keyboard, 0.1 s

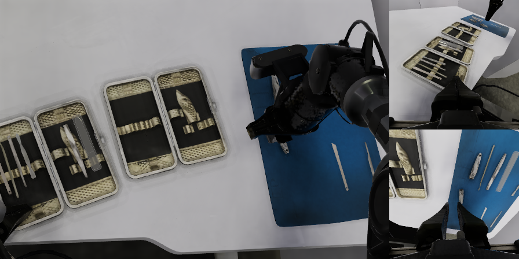R 311 798 303, 1 100 0, 92 -1 38, 19. L -52 834 167, 60 60 53, 72 -11 -68, 0. Camera 851, 21 92 34, 97 -22 0

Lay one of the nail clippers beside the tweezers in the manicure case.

R> d3 w1
